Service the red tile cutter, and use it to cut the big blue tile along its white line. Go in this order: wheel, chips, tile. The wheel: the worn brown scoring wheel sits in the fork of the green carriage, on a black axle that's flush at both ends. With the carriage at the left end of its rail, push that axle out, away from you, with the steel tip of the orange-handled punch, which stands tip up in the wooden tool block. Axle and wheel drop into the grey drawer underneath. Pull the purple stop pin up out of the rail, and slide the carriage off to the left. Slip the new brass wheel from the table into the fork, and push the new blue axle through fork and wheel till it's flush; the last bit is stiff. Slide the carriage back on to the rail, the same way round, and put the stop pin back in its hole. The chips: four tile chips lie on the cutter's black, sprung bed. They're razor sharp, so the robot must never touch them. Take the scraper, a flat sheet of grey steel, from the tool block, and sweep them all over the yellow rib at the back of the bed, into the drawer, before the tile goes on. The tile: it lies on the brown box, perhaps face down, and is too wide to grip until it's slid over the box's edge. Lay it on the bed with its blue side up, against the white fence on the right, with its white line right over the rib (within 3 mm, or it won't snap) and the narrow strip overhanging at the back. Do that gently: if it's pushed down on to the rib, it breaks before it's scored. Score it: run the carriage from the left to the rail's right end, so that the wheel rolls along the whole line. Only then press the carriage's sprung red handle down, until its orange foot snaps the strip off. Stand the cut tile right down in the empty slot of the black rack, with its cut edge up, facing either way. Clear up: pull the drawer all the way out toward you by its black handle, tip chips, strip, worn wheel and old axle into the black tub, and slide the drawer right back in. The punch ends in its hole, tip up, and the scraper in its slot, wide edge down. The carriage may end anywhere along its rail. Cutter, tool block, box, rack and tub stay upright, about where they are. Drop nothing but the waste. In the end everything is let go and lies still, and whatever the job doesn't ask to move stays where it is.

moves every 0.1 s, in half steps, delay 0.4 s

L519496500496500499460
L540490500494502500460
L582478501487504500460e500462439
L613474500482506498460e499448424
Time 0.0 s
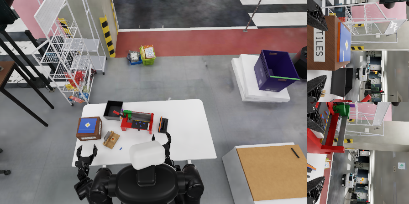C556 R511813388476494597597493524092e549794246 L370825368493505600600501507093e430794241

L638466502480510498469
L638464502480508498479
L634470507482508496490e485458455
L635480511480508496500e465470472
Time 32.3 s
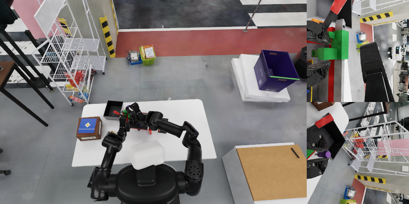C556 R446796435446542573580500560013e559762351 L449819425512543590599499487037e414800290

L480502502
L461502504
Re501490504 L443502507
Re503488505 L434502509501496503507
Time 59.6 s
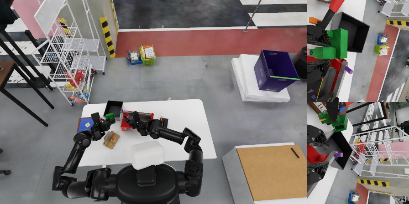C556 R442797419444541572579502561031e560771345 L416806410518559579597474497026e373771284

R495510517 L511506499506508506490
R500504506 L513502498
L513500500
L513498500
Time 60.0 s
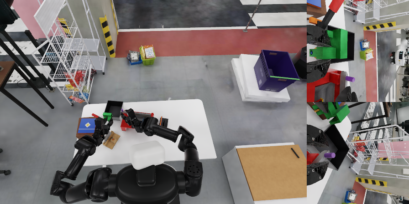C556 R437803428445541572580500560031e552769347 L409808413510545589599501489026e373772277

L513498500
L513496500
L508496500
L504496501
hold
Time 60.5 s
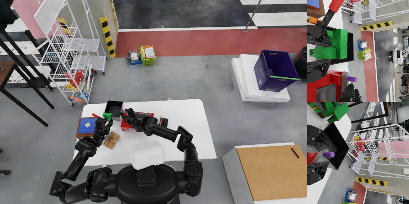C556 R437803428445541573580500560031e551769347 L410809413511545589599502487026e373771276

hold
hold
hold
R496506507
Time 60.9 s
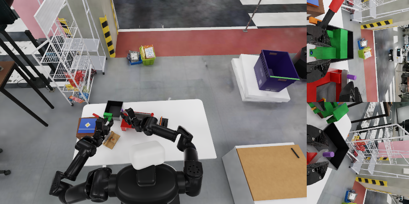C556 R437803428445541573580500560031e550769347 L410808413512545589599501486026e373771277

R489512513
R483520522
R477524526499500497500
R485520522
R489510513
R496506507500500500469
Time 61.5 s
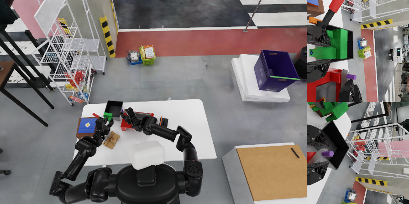C556 R435806431445541573580500560031e548769347 L411808413512544589599501486026e373771277

R496502501500498500469
R498500499500498500478e502490507
R500500500500500500488e502490507
R502500501502500501488 L508508513
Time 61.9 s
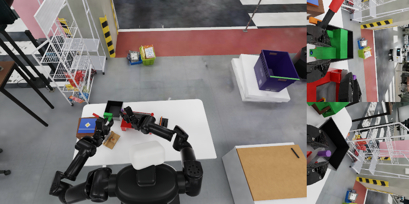C556 R433809434446542572580500560022e543768347 L411808413512544589599501486026e373771277

R500500500500500500488 L517518526
R500484500 L535536555
R500466500 L549552576499498497490
R510444501 L554542563
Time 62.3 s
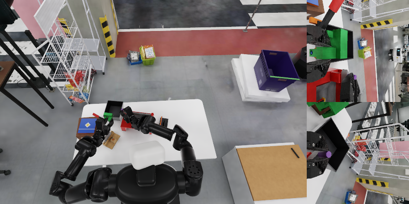C556 R432809434445542572579500561013e543767348 L411809414512544589599501486026e374773279

R522432503 L548528540
R549448503 L528514524
R571466501 L519508512
R563490501 L507504504
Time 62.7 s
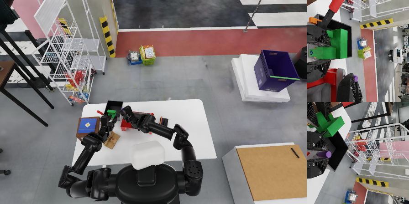C556 R433803434445543572579500561013e546765349 L419816426512544589599500487026e380779288

R538494499 L504504501
R511498493
R503500497
R497502495
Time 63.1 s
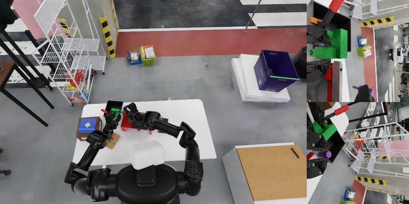C556 R445796435446542573580499560013e555763350 L423818429512544589599500487026e384782293

hold
hold
hold
hold
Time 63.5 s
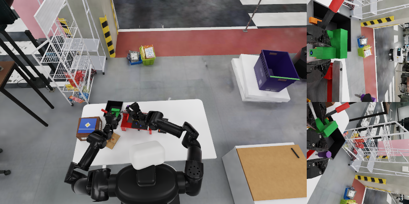C556 R446795435445542572580500561013e558763350 L423818429512544589599500487026e384782293

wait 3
L511500499
L522500496
L531498495
L531498495
L520498498
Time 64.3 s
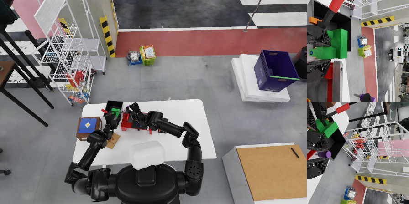C556 R446796434445542572579500561013e558763350 L423818429511545589599500488026e384783293

L511500499
L509500499
L509500499
L509500499
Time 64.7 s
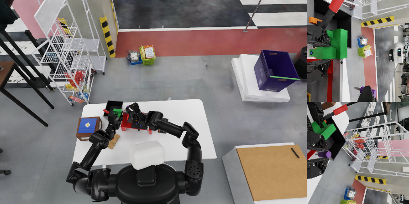C556 R446796434445542572579500561013e558763350 L427818428510544589599501488026e386784293

L509500499
L509500499
L509500499
L509500499
L509500499
L509500499
L509500499
L509500499
L503500497
L497498497
L503500497
L507500498
L511500497
L516500497
L511500497
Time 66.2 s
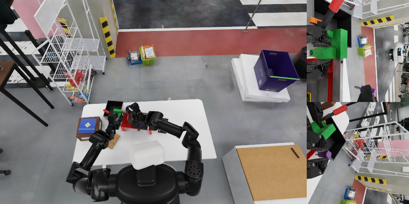C556 R446796434445542572579500561013e558763350 L427818428512545589599500487026e386784293

L507500498
L504500499
L504500499
L504500499
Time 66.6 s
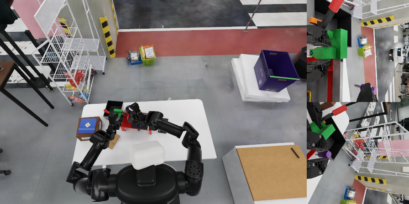C556 R446796434445542572579500561013e558763350 L428818428511544589599500488026e386784294

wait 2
L511500497500500500508
L522500496
L537500495
L546502494
L550502495
L550502495
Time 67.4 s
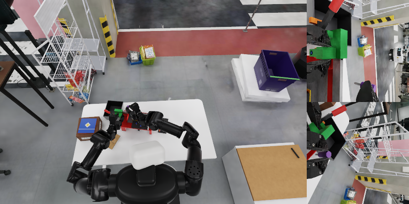C556 R446796434445542572579500561013e558763350 L430818428511544589599500488026e387785294

L549502492
L553502492
L546502494
L538504493
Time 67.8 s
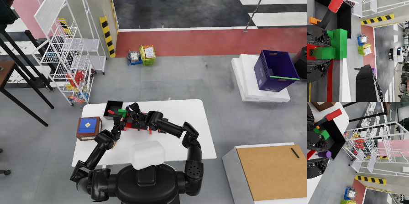C556 R446796434445542572579500561013e558763350 L439818427511544589599501488026e391787296

L525504495
L516504497
L511504497
L509504497
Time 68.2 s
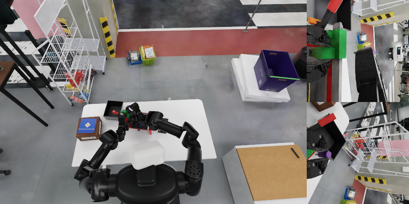C556 R446796434445542572579500561013e558763350 L448818426511544589599500487026e395790297

L505504497
L503504499e508506496
L503504499e508506496
L501504498
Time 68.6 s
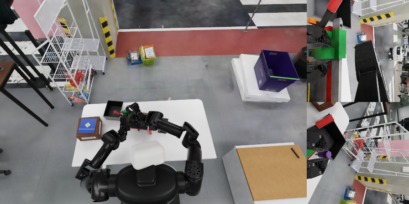C556 R446796434445542572579500561013e558763350 L450818425511544589599500488026e396790298

L499504497
L499504497
L499504497
L498504499
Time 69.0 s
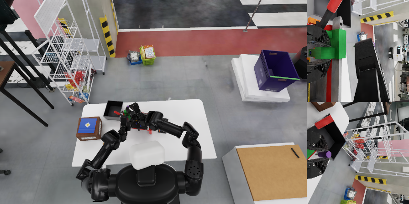C556 R446796434445542572579500561013e558763350 L450818425511544589599500487026e397791298

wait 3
L499502497498500499514
L499502497498500499512
L499496502500500500509
L499494502
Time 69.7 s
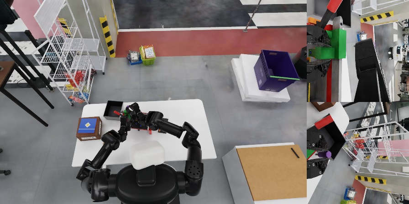C556 R446796434445542572579500561013e558763350 L450818425511544589599500487026e397791297

L499490491
L496486478
R485500500 L488476450
R471502499 L482468429
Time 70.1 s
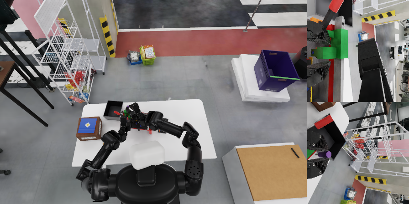C556 R446796434445542572579500561013e558763350 L450818425512545589599500487037e396791296

R439506495 L449478423495508503500
R416512494 L418492422490516505500
R437522493 L386500428487516508487
R473532498 L385504432487518507487e411396424
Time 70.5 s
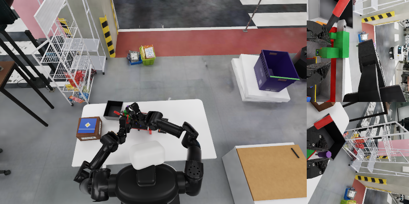C556 R444796434445542572579500561013e555763350 L449814416512545589599499487037e390787291

R499532504 L380506435487518508490e427390425
R497524497 L381510433485518508500
R499510497 L383508434485518508500
R499506497e501490504 L378512434485516508500
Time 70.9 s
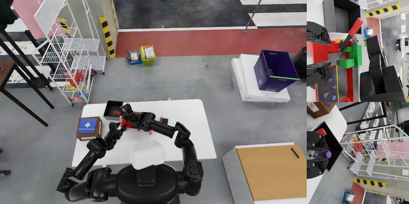C556 R433799434445542572580500561013e546763350 L431814401522552582597499474028e375773277

Re502488507 L404530451489512507500
R501502503 L430548470492506504500
R503502503 L469548484496504501500
R503502503 L489540494
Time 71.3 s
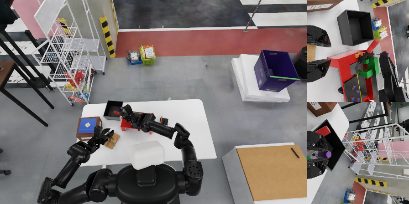C556 R432802433445542572579501561013e545764350 L410816387532562572591500459025e367758264

L505522497
L503508499
hold
hold
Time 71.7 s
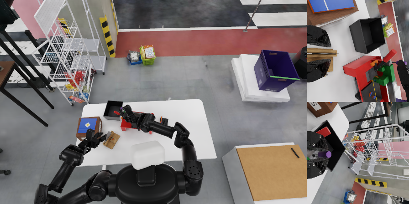C556 R432801433445542572579500561013e545763350 L401824384533564569590501457025e367755259

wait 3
R500506500
R500512500
R503516499
R501518498
R500518500
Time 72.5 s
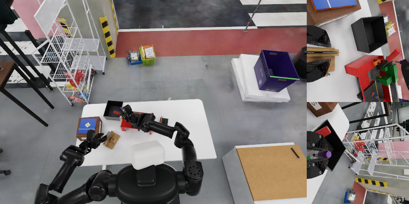C556 R432802434445542572579500561013e545763350 L401825383533564569590500457025e367755260

R500518500
R499514497
R501508498
R500504500
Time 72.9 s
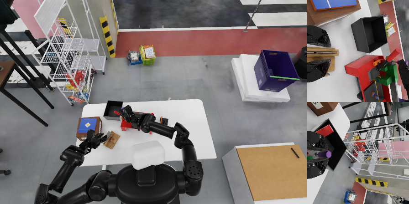C556 R433804434445542572579500561013e545764350 L401825384533564569590500457025e367755260

hold
hold
hold
hold
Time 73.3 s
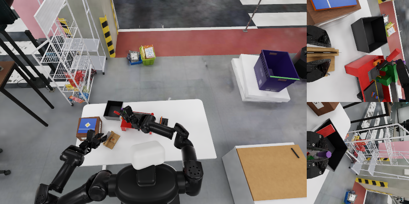C556 R432806434445542572579500561013e545765349 L401825384533564569590500457025e367755260

R501510498 L501506503
R501518498 L503512505
R501516498498500499515 L504526508
R501510498499500497515 L505536512
R501504498500500500513 L505538510
R496498499500500500506 L505534510
R504492487 L502522507
R514484477 L501514504
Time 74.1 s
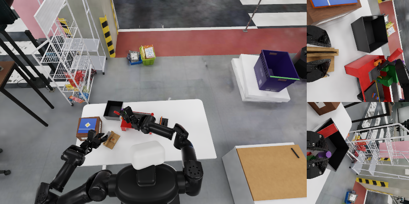C556 R433809434446543572580499560022e544765349 L402829385533564569590500457025e367756262

R542474459501496503500 L499506502500498500475
R566472443499492502500 L499504502500498500475
R598484443498486499500e628490488 L500502500500500500483
R612490445500482500500
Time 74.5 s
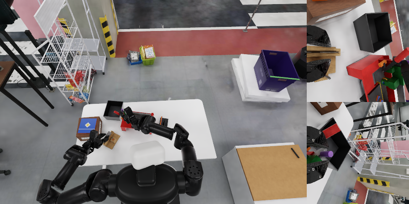C556 R434808432446543572580499560027e549765349 L403834387533564569590500456025e366757265

R626500452499480497500
R622502446499478497500
R623500449499480497500 L500490500
R623498449498480499500 L500478500
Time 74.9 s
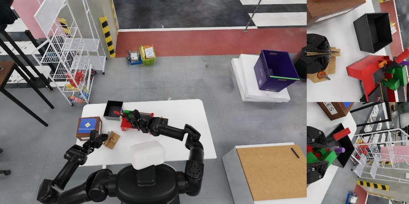C556 R453804421440543567574499567027e570763346 L403834387533564569590500457003e366757265

R625500449498480499500e606466418 L499452502
R627502450499482497500e595464412 L499434502
R611502455499484497500 L510410520507506490498
R596498463501486498500 L518396537513512479498
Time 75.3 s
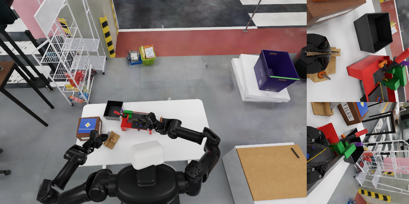C556 R477805411430545556562500578027e596757335 L403833387533565569590500457003e366756265

R565498474500490500500 L526390550519520472498
R543502482500494500500 L534388557524524472498
R516500490 L569428534528538490498
R506502495 L600470508533550508498
